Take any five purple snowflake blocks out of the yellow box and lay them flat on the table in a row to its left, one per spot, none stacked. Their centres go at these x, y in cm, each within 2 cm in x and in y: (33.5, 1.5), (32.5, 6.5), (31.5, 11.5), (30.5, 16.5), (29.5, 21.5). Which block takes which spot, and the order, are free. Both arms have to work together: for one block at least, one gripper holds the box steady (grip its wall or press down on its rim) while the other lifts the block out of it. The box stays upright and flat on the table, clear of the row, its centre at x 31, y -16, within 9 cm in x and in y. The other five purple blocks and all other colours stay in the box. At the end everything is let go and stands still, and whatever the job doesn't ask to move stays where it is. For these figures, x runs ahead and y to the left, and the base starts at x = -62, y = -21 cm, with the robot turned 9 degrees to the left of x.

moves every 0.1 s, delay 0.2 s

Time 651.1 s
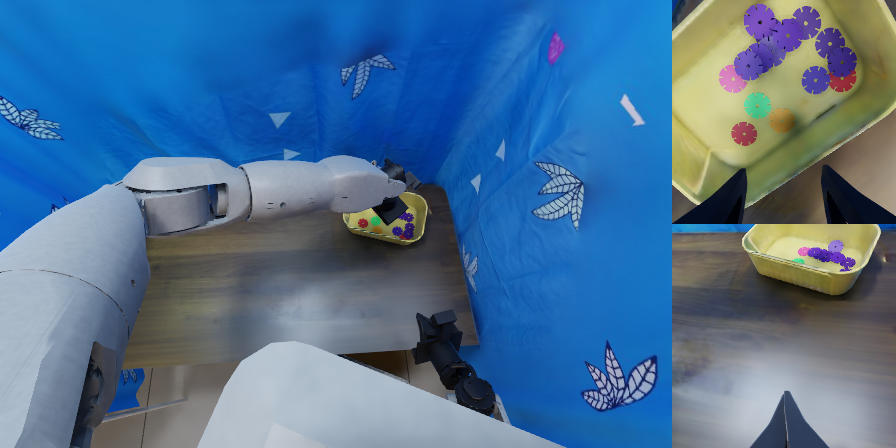C567 R551700279475557578597511523000e557629135 L537710348511599508561499421046e438614306 E520566

B520504491
B520504491
B515503494
B510501497
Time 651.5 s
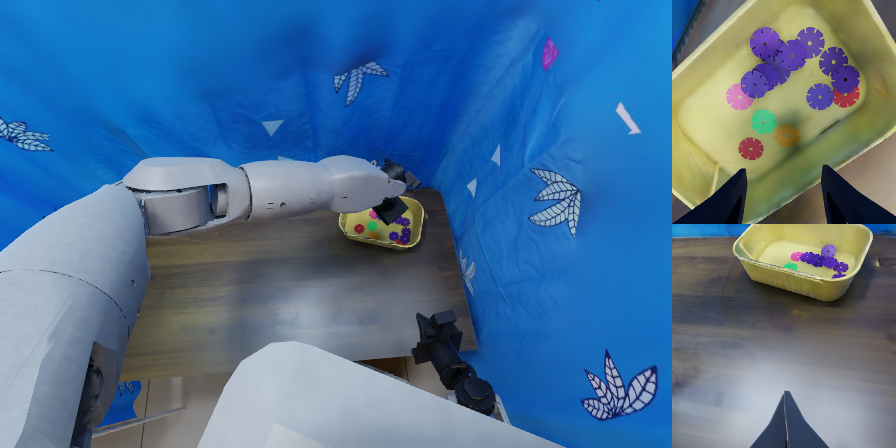C566 R548705279476557578597511521000e552634136 L536715350512599508559499420046e436619309 E520566

B505500499
hold
hold
hold
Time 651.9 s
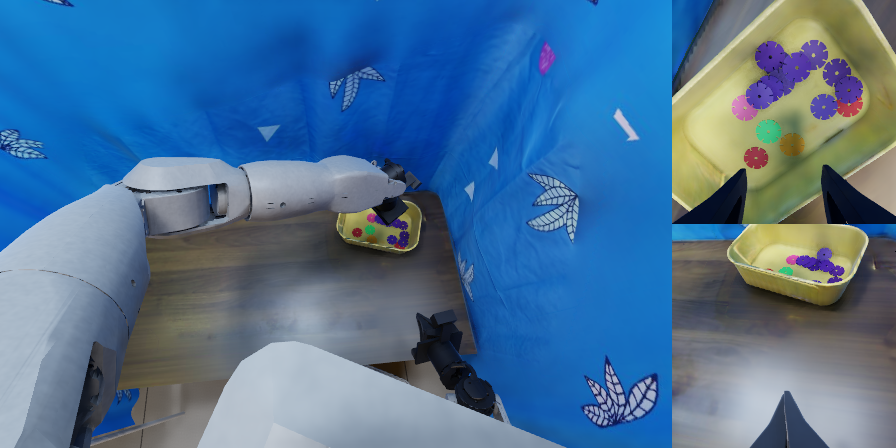C567 R549701277475557578597511523000e555630134 L535710347511599508561499421046e436615305 E520566

R501500507 L500498500500500500507
R501501514 L500499500501500500507
R502504534 L500500503501503499500e500483514
R502505551501500499500 L501501507502506497500e500476521
R502505564502500498500 L501501515504514493500
R502500548 L501493523505509494500
